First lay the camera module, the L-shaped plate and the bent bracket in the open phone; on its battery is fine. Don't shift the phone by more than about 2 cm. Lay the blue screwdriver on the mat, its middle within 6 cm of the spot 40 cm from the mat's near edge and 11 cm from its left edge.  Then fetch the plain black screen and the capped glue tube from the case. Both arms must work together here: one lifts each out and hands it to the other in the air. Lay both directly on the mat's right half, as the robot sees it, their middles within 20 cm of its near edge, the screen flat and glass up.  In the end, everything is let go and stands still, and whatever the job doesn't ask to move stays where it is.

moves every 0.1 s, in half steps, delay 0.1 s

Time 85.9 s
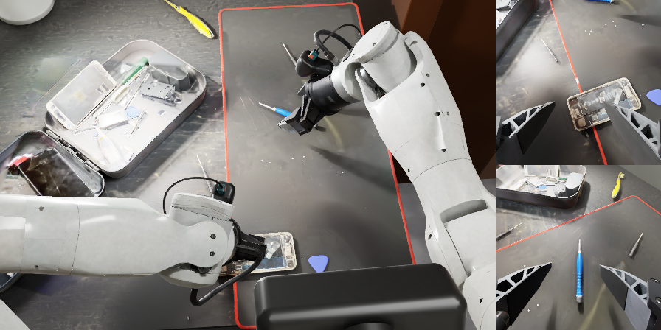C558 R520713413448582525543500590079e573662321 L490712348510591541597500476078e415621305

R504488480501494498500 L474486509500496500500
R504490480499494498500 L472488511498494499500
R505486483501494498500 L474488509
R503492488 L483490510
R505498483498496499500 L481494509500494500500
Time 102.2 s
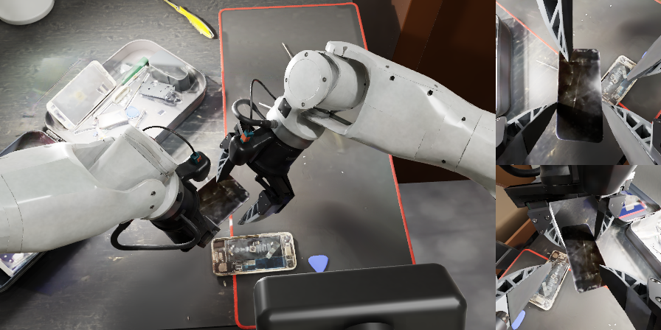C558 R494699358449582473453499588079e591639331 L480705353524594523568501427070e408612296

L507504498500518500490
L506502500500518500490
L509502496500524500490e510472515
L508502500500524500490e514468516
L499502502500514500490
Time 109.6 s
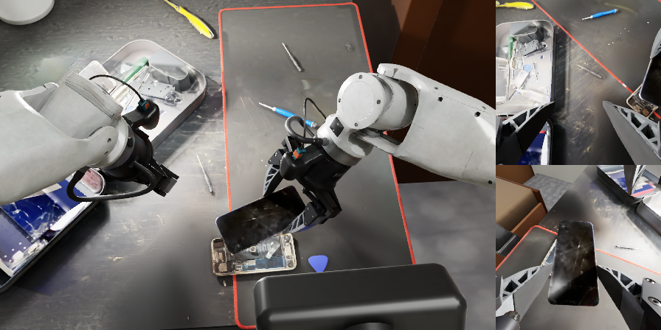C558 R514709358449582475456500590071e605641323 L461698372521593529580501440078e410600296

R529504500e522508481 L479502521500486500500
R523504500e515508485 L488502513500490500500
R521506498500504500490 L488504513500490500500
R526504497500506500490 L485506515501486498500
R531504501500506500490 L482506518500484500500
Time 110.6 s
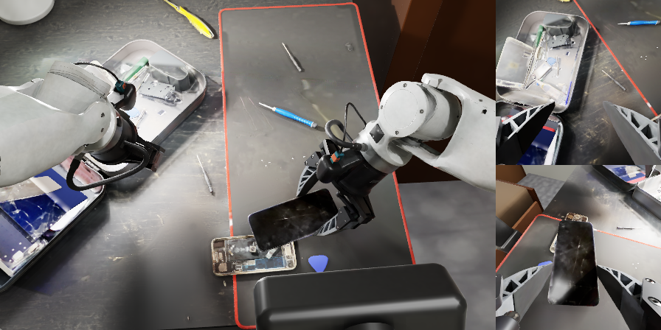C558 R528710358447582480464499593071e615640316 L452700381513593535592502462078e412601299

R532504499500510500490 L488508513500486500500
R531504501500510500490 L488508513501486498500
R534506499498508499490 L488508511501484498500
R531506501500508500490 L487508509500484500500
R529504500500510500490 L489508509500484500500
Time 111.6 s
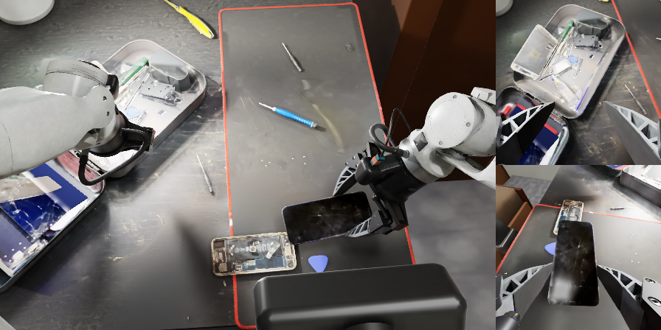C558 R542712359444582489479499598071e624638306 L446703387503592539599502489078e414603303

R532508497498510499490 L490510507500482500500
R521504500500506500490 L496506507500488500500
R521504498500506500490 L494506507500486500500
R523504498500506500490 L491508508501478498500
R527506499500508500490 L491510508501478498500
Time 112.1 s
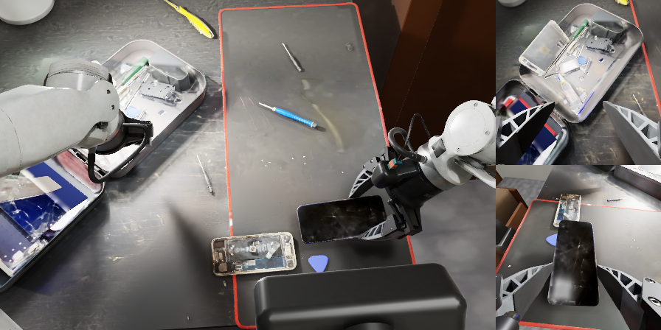C558 R548713358444582492485500599071e627637302 L443704390496592540600501506078e415605305

R518506501 L495508505500486500500
R517506499500504500490 L495508505500486500500
R516506501 L495508505500482500500
R519508499500504500490 L495508505500482500500
R516508501500506500490 L495506503501484498500
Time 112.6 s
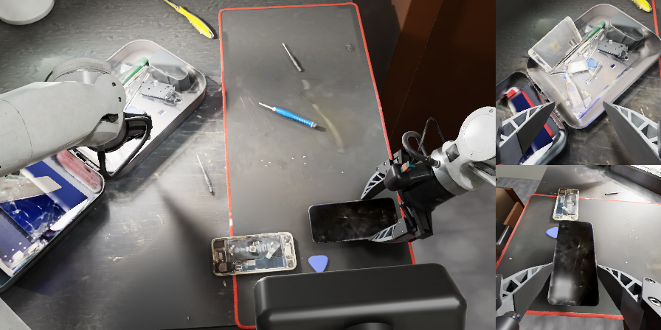C558 R552715359443582494489499599071e629637300 L442706391491591540598502520078e417606307

R511504499 L498504501501490498500
R506504500 L498506501500488500500
R506508500 L497506503500484500500
R508510500 L497506503500484500500
R508510500498502499490 L495506503500486500500
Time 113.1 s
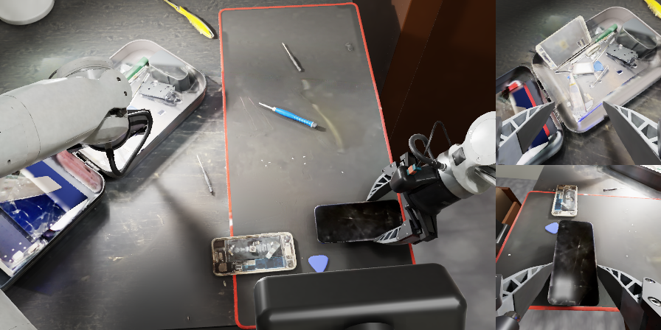C558 R554716358443582495491499600071e630636299 L440707392485591539594501534078e419607309

R508510500 L498506501501488498500
R504510499 L498506501501486498500
R502510499 L498506501500482500500
R502510501 L498506501500482500500
R502512501 L498506501500484500500e505516505
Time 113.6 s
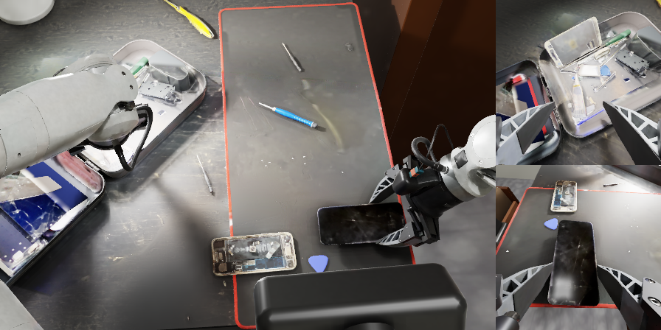C558 R555718359443582495492500600071e629637298 L439707393481591537589500545078e420609311

R502510499 L498504501498488499500e501516502
R501508498 L499506502499490498500
R502510501 L498506501501490498500
R502512501 L498506501500488500500
R500512500 L498504499500488500500
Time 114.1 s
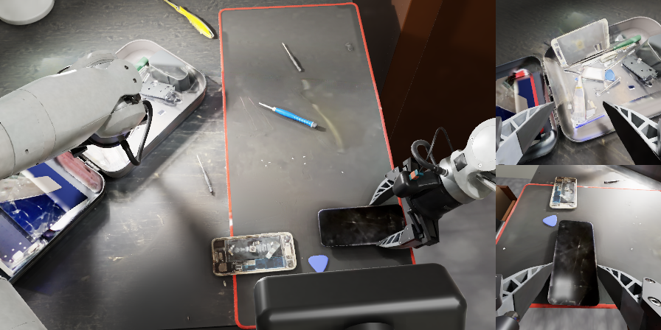C558 R556721359443582495492500600071e629637299 L438708394476591535583500556078e421611312

R498506499
hold
hold
hold
R500502500500502500514 L501514498498500499460
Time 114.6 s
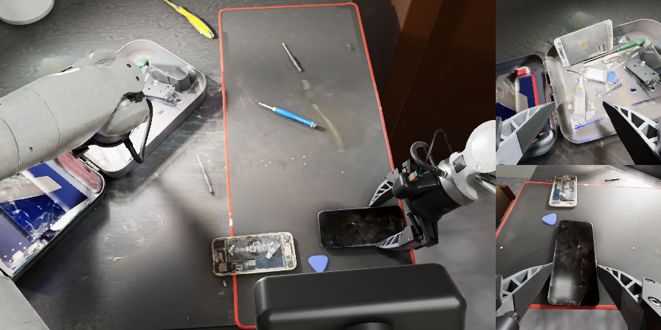C558 R556721359443582495492500600071e629638299 L438708394475591535582500558078e422612313

R500502500500502500510 L501526498500500500460
R501500498500500500507 L501530498500500500471
R502490499 L499532498500502500490
R502480499 L499530498
R503476503 L497528495
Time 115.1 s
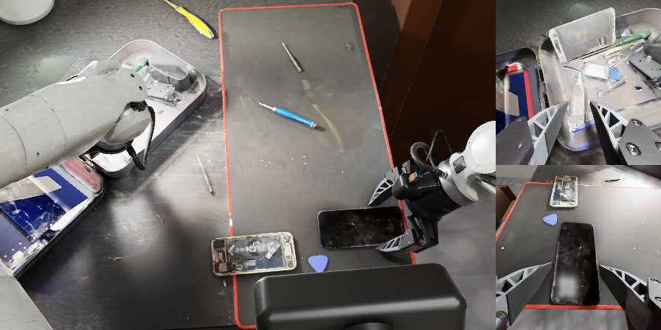C558 R556720358443582495492500600079e629637298 L438715394476591535582499557036e423615313

R505476504 L499518498
R507476504 L498512499
R507478504 L498508499
R505480504 L496506499
R505482504 L498506499
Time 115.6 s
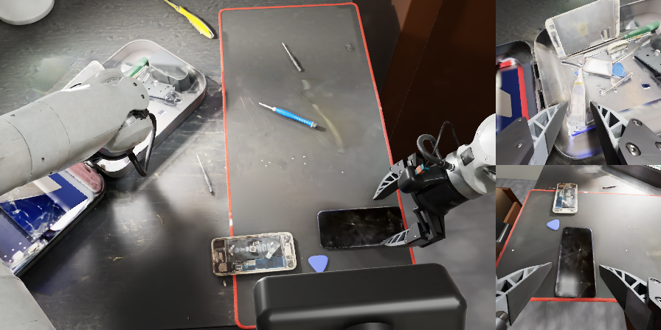C558 R557715358443582495492500600079e631635297 L438718394476591535582499557036e424616314

R505482504 L498506499
R505484504 L498506499
R505486504 L498506499
R505488504 L498506499
R503488503 L498504499
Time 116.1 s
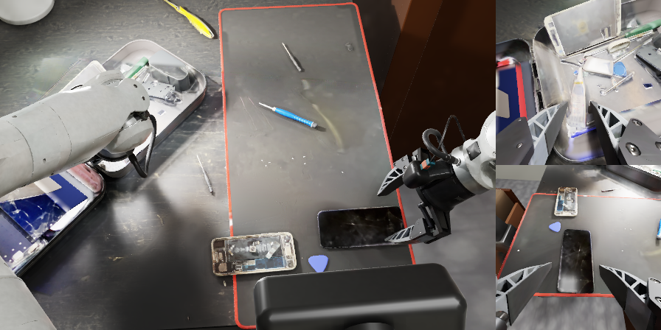C558 R558712358443582495492500600079e631634297 L439719394476591535582499557036e424617314

R503488503 L498504499
R503488503 L498504499
R503488503 L498504499
R503488503 L498504499
R503490503
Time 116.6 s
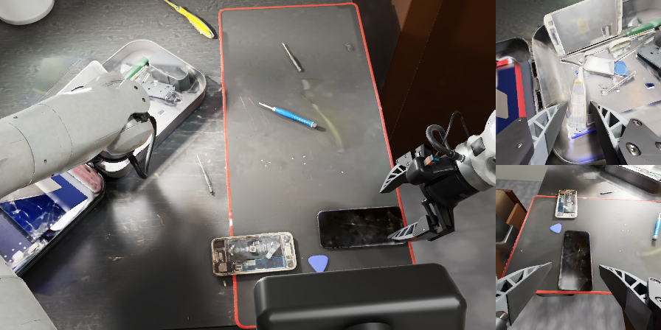C558 R559709359443582495492500600079e632633296 L438720394476591535582499557036e424617314

R501494502 L498506499
R499496502 L500510500
L500512500
L500510500
L498506499
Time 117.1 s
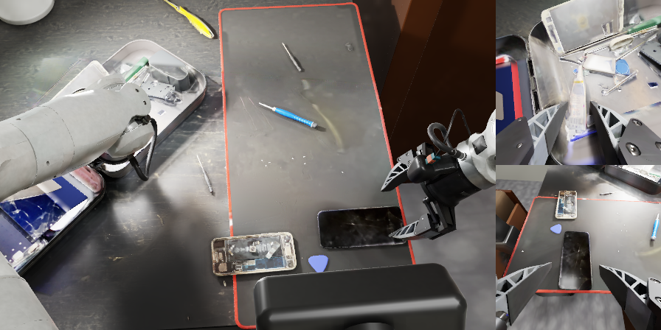C558 R559709359443582496492500600079e632632296 L438721394476590535582499557036e424618315

L499506498
L499504496
L499504496
L501502496
L501502496
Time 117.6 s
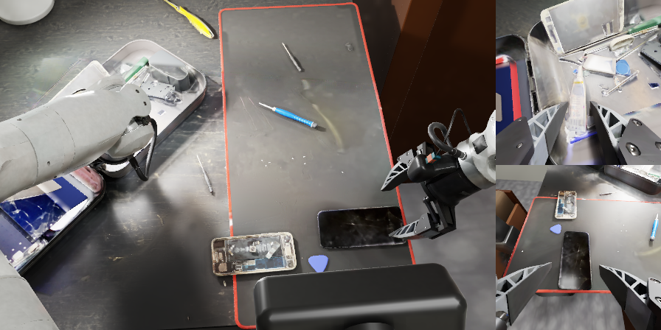C558 R559709359443582496492500600079e632632296 L438721394476590535582499557036e425618315

L501502498
L499502498
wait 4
L501502498498500499480
L501502498498500499480
L499502498500500500489
L499502498500500500491
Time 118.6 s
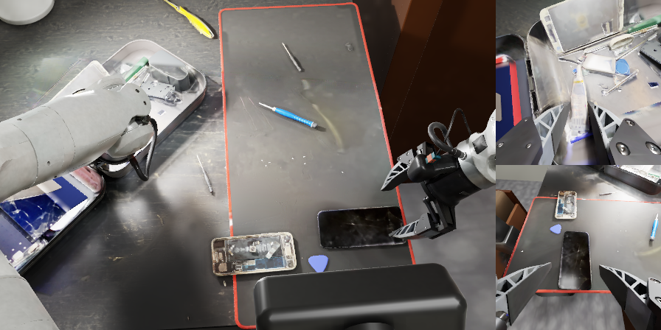C558 R559709359443582496492500600079e632632296 L438721394476591535582499557027e424618315

L499502498500500500491
L498502499500500500491
L498492499
L499484498
L499460502
L500442506
L501428511
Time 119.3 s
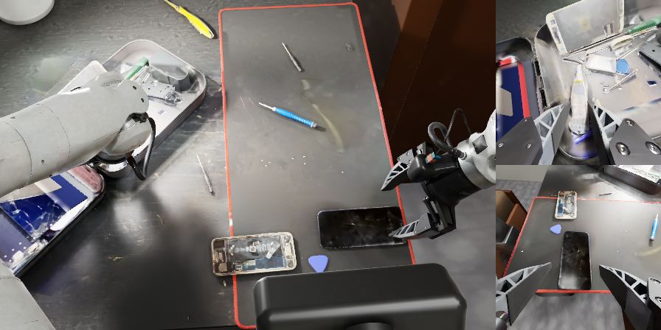C558 R559709359443582496492500600079e632632296 L438716392476591534582501557027e423615313

L504422509
L503448511
L503476511
L503492505
L503492505
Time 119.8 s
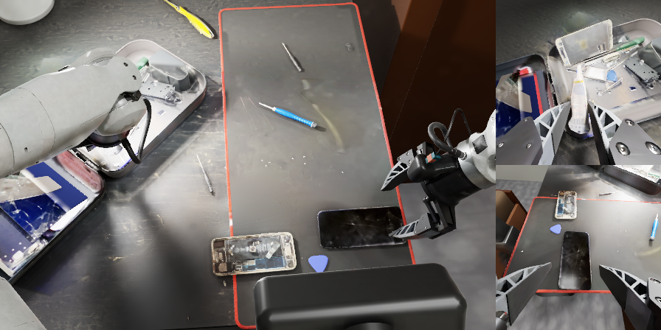C558 R559709359443582496492500600079e632632296 L438707393476591534582500557027e421611311

L501492504
L500492506
L501494504
L501496504
hold
hold
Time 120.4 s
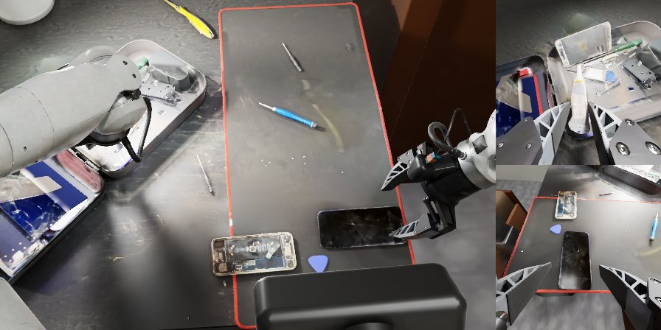C558 R559709359443582496492500600079e632632296 L438706393476591535582499557027e420610311

hold
R494500500500500500461 L509500492500504500490
R485498500500500500461 L518500482500510500490
R480496498499498502476 L519500476499514502490
R480496498499498502494 L514502479498512501490
R482498499 L516502480498512499490
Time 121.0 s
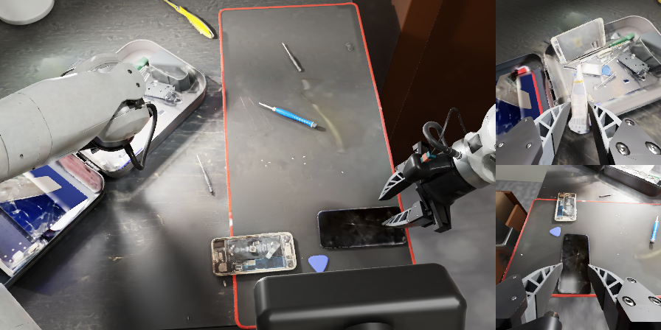C558 R556708359443582495492500600041e631633297 L442706390479591536586500551027e419610309

R479496500 L517502478500514500490
R479496500500496500500 L518502474500516500490
R479496500 L518502474498516499490
R481498501 L517502476498516501490
R477498500500498500500 L517502476499516502490
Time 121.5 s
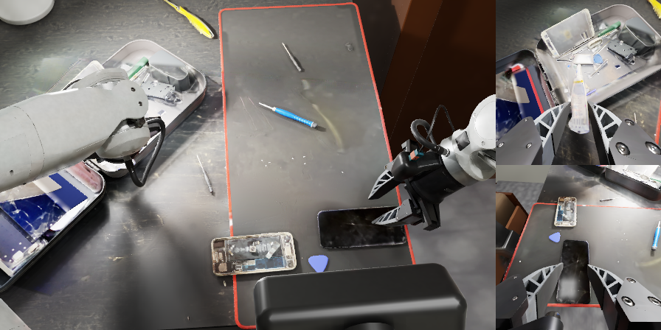C558 R552707359443582495491500600041e630634299 L446706386484591539592499540027e416609307

R473498499499496502500 L518504474500516500490
R471496498 L518504474498516499490
R471496500500496500500 L518502474498516499490
R471496500 L517502478500514500490
R471496498502494501500 L517502476500514500490
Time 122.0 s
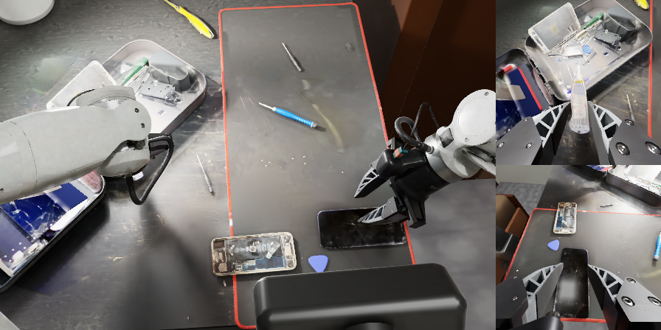C558 R546706359443582493489500599041e628635302 L451706380489591541596499527027e414608304

R471498498501494502500 L520502474499516502490
R471498498 L518502474498516501490
R471498498500496500500 L520502474498516499490e488508484
R471496498498494499500 L517502476500514500490e488508484
R471496500499494502500 L520504474498514499490
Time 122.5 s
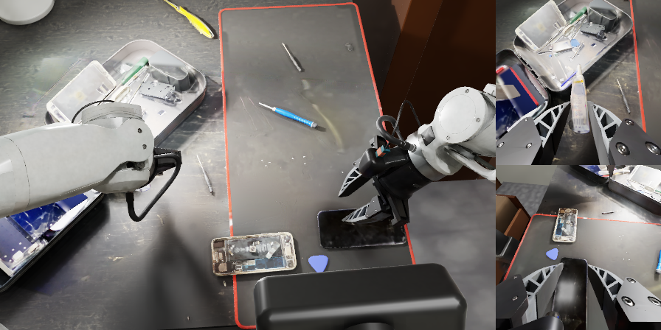C558 R538705358442581491485500599041e625638305 L456705374495591542599500513027e412608300

R470496502499494502500e484518512 L522504475498516499490
R471496500 L519502476500516500490
R468500495499496502500 L520502474500518500490
R474500497500494500500 L517502476498516499490
R473498499500494500500 L519502478498514501490
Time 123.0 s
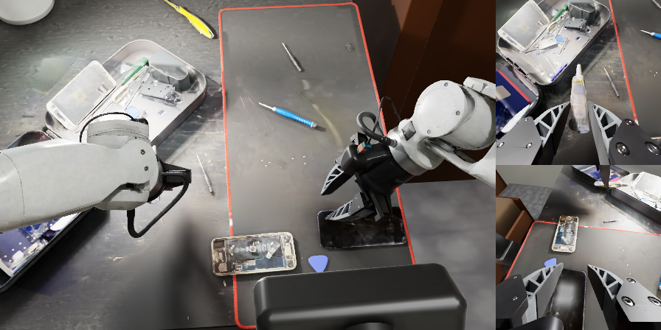C558 R532704358442581489481500598041e621640309 L462705369501591542600499499027e410608298

R470496502499494502500 L520502481499516502490
R469498499499492502500 L523504479500518500490
R469498499500492500500 L521504479498518499490
R473496499500494500500 L514502481498514499490
R475496501499494502500 L513502485500512500490
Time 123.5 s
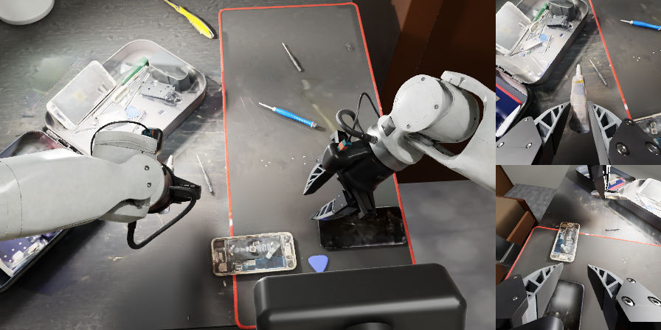C558 R525703359442580485476500597041e617642313 L467705365507591542599499485027e409607297

R473498501499492502500 L515502485499514502490
R469496499499492502500 L517502484498518501490
R467496499499492502500 L519502485500518500490
R475498499500494500500 L515504485500514500490
R475496499502492501500 L515504485498516499490
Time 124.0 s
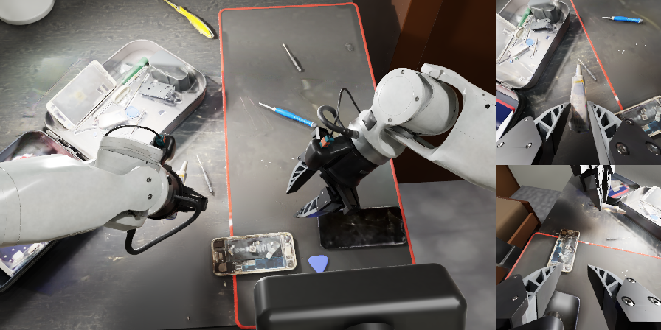C558 R518702358442579481471501596040e612643317 L471705362513591541596499471027e409607297

R471496500499492502500 L516502486498518501490
R469496499499492502500 L516502486499520502490
R471496498499492502500 L516502488500518500490e497506497
R471496498499492502500 L514504487498518499490
R471498500500492500500 L518502488498520499490
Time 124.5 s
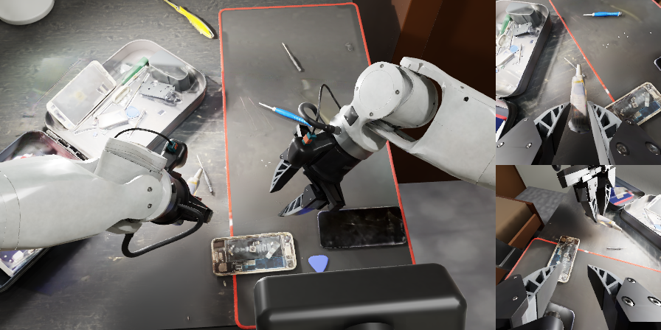C558 R512700358442578477465501594040e607643320 L475705360520591537590499456027e409607296

R469496499502490501500 L515502490499522502490
R475496499501492502500 L510502493499516502490
R477498500499494502500 L511504491500518500490
R477498500500494500500 L513502491500524500490
R476496497500494500500 L510504493499522502490
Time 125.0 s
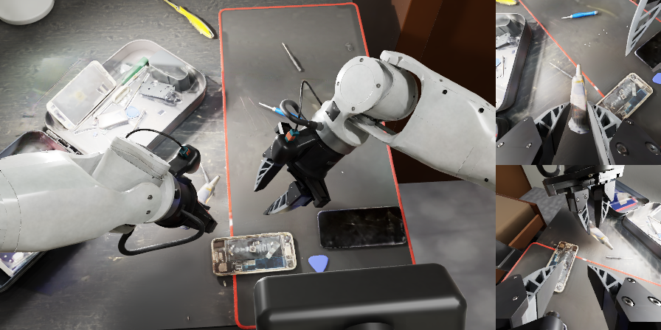C558 R506699358442578474460500591040e602644324 L480705358527590533579499439027e409607297

R484498498 L505502497499512502490
R485500500499496502500 L506504493499514502490
R484500499499494502500 L508504494499520502490
R482498499 L506504493498518501490
R484498498 L505502497499516502490
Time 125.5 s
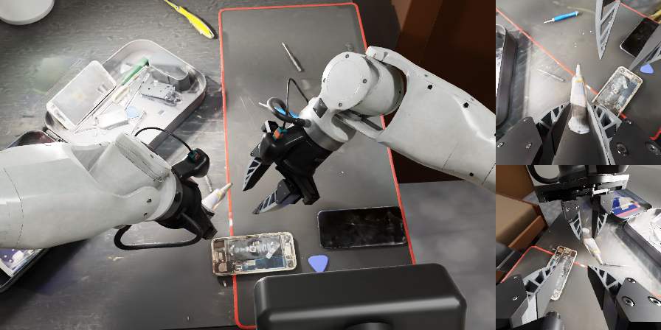C558 R501699358442577472456500590040e598644326 L482705357531591529569499428027e410606298

R488500499500496500500 L505502495499516502490
R487500501 L504504495499516502490
R487500501 L503504497499516502490
R490500499500496500500 L503502497500514500490
R492502500 L503502497500512500490e500504500
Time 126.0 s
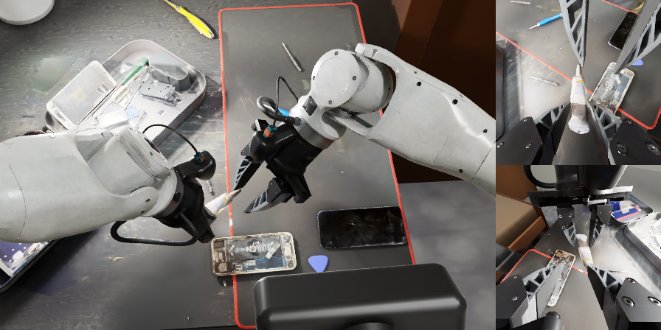C558 R499698358443576470455500589040e596643327 L484705356535591524558499419027e411604299

R490500499 L503504497499516502490
R490500499 L505502497500518500490
R490500499e493488509 L505502497500518500490
R492502500e493488509 L503504497499518502490
R493498504 L502502499499512502490
